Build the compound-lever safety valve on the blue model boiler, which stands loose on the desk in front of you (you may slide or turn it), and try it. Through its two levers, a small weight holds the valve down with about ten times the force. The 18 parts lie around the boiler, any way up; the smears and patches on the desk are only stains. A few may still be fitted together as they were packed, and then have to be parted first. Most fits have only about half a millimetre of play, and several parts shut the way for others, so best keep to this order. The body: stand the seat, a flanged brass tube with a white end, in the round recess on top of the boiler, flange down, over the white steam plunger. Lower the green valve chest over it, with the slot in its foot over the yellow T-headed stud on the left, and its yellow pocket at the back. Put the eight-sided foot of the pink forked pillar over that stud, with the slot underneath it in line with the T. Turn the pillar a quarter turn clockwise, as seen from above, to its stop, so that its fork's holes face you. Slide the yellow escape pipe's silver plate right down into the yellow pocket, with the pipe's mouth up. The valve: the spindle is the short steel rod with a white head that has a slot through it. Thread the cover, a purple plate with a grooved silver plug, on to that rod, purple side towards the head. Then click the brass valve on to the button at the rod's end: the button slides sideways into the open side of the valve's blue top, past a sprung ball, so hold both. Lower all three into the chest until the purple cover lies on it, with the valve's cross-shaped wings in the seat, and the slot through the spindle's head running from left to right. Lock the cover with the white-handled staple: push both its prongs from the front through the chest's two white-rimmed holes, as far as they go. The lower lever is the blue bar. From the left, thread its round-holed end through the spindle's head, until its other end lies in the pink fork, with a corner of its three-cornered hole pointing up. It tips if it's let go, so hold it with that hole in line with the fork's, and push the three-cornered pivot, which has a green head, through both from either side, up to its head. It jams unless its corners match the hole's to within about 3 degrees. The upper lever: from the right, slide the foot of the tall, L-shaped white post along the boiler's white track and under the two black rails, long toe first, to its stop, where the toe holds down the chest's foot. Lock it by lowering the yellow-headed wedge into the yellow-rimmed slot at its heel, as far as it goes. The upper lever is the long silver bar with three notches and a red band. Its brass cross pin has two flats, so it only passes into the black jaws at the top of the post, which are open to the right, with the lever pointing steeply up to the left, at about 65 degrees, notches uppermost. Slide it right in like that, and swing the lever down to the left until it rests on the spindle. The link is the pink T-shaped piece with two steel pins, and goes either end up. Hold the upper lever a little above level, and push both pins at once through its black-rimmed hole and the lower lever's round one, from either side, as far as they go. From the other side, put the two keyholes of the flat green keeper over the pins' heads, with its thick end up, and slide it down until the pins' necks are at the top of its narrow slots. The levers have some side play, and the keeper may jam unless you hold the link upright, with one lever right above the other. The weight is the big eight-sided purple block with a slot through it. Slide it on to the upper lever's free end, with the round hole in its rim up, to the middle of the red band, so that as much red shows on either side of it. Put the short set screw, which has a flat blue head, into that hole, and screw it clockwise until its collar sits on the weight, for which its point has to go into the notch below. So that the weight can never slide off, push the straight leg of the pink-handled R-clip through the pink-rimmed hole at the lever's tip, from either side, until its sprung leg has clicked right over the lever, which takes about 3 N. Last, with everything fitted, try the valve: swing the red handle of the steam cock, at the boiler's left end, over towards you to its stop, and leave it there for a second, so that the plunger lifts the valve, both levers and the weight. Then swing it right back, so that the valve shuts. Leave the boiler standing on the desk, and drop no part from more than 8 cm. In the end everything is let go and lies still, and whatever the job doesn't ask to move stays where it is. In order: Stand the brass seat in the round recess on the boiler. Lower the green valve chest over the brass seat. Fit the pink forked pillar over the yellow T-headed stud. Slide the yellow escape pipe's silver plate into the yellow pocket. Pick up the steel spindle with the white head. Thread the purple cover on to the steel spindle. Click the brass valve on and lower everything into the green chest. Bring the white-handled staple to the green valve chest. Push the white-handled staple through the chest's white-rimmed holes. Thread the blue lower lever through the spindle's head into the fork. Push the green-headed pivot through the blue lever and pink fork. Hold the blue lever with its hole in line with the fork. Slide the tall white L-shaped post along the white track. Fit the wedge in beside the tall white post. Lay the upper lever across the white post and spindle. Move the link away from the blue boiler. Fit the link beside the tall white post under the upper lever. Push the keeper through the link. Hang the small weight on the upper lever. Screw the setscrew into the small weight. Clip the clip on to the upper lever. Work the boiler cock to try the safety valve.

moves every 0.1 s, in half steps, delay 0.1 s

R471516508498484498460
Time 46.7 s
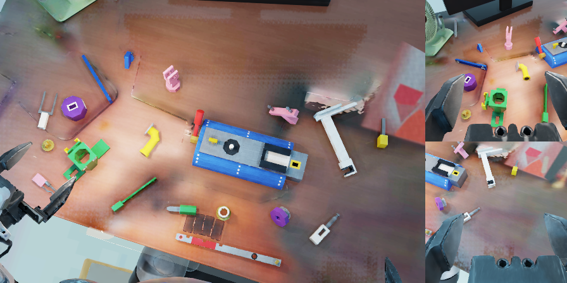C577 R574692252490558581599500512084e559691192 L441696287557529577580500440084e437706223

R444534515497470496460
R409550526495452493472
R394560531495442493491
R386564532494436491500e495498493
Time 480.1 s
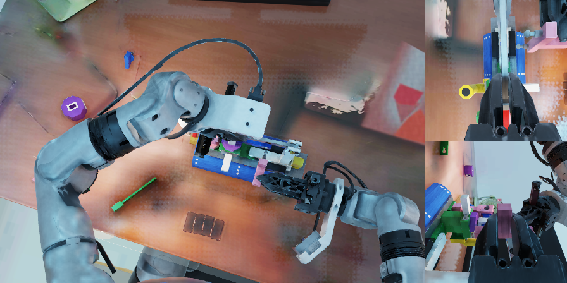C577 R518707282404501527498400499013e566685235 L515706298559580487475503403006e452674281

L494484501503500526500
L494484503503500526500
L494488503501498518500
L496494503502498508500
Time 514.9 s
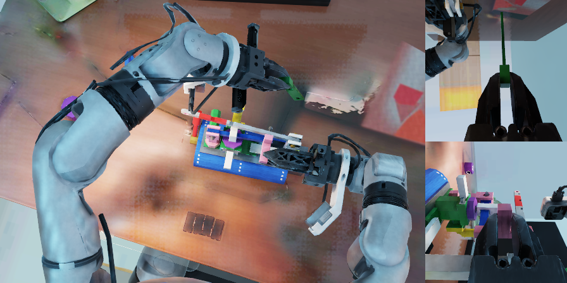C577 R521707291402502520498400500013e556679252 L528678312579561497505498600010e462642278

L452478536524492528492e503472483
L457476533521492522492e503476485
L467474527520494519492e501478485
L475474519517496513492e502482487
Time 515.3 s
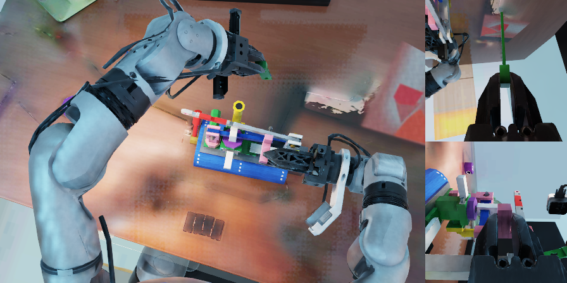C577 R521707291402502520498400500013e556679252 L518678318566575509502486599010e463638276

L484476513512498508492e502486489
L493478507509498504492e500488492
L499478506508498500492
L503476504508500498492
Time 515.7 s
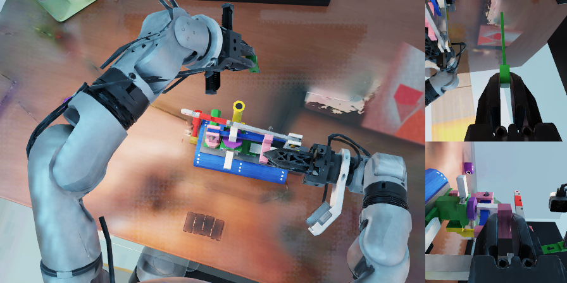C577 R521707291402502520498400500013e556679252 L515678320561578513501483599010e463637275

L504476501508502498492
L502476502508502498492
L502476502508502498492
L504476501508502498492
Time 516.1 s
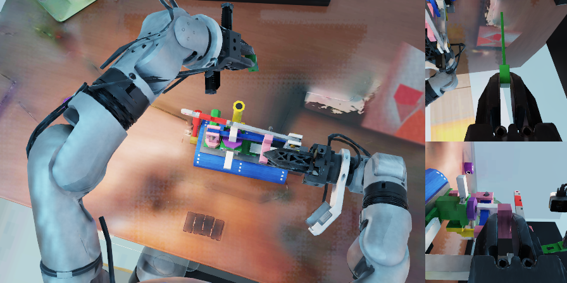C577 R521707291402502520498400500013e556679252 L515678320561578513500483599010e463637275

L504476501508502498492
L504476501508502498492
L504476501508502498492
L504476501508502498492
L504476501508502498492
L502484502
L502492502
L500494502
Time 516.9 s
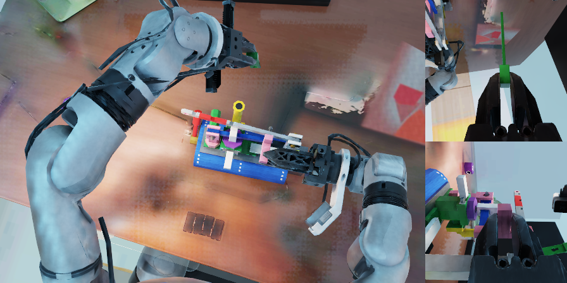C577 R521707291402502520498400500013e556679252 L516675320561578515501480598010e463636275

L500494502
L500496500
L500496502
L500496502
L500496502
L502496500
hold
hold
hold
L500496502
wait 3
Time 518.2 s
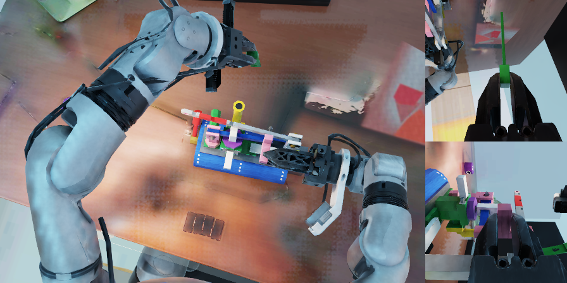C577 R521707291402502520498400500013e556679252 L516675320562577515501479598010e463636275

L505508493496502501492
L510518488494504503492
L513526483493506503492
L514532479491506506492
L514530479491506506492
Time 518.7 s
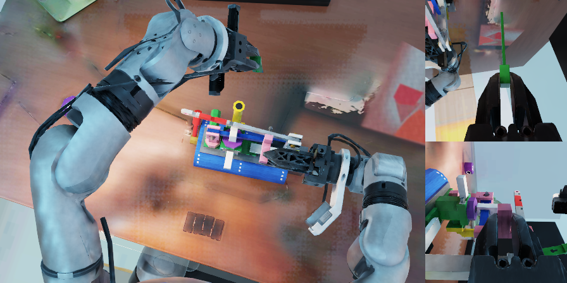C577 R521707291402502520498400500013e556679252 L517677319561579513504481598010e464636275

L511522486493504503492
L509522486492504502492
L509524482492506502492
L512528477493508503492
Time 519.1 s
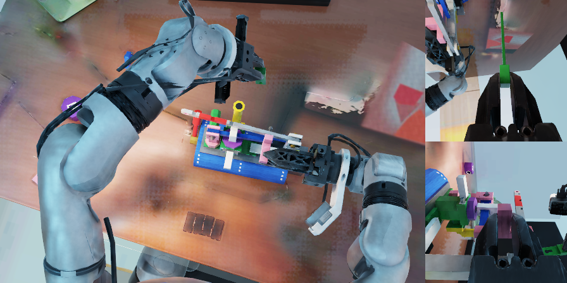C577 R521707291402502520498400500013e556679252 L519681316558581508507485599010e466637275

L514530477491508504492
L514528479491508504492
L512524479493506503492
L509520484494504501492
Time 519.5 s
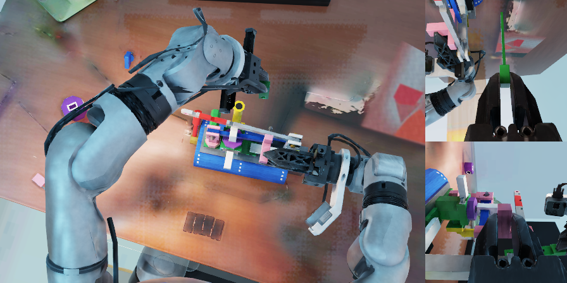C577 R521707291402502520498400500013e556679252 L521686312556583502513490599010e468639276

L509520484492504502492
L509520484492504502492
L506512489494504501492
L504510491
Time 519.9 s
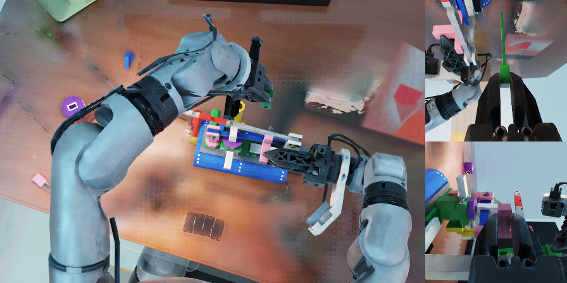C577 R521707291402502520498400500013e556679252 L522689310555584498515493599010e469640277

L504512489496504501492
L506514487494504501492
L506514487494504501492
L504512489
